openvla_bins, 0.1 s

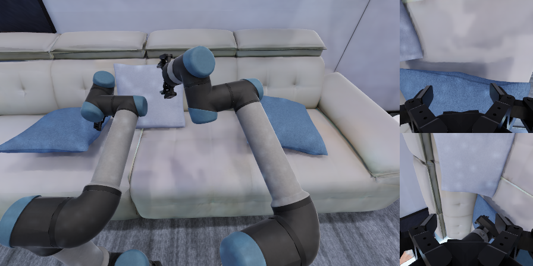R -144 -200 734, -51 -8 86, 9 99 14, 85. L -476 -54 961, -40 52 75, -9 80 -60, 84. Camera 850, 0 -73 -69

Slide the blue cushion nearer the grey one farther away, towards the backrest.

128 128 128 128 128 128 254 128 128 128 129 128 129 252
